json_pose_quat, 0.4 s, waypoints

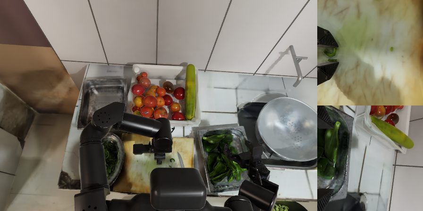R 381 -336 150, 80 21 -56, 26 -97 2, 103. L 297 47 25, 0 1 -100, 99 10 0, 29. Camera 4 47 1186, 48 2 -88, 7 -100 2
{"right": {"position": [0.381, -0.336, 0.150], "rotation": [0.054, -0.875, -0.119, -0.466], "gripper": 0.103}, "left": {"position": [0.297, 0.047, 0.025], "rotation": [0.003, -0.670, -0.743, -0.001], "gripper": 0.029}}

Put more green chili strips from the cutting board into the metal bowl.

{"left": {"rotation": [0.003, -0.670, -0.742, -0.002], "gripper": 0.023}}
